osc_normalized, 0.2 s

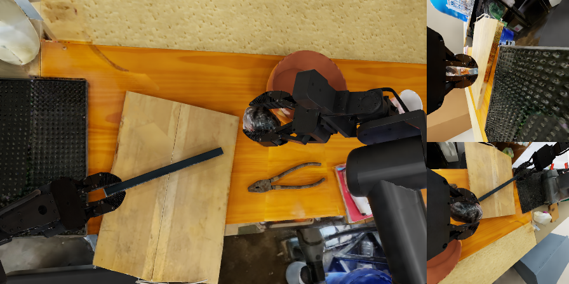R 506 -327 112, 17 50 -85, 95 -32 0, 49. L 385 -62 57, 23 -73 -65, 95 31 0, 16. Camera 330 4 858, 17 -31 -94, -7 -95 30

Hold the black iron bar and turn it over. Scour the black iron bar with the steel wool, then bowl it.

[0.162, -0.303, 0.011, 0.012, 0.001, -0.382, 0.83, 0.022, -0.075, -0.039, 0.000, 0.000, 0.000, 1.00]
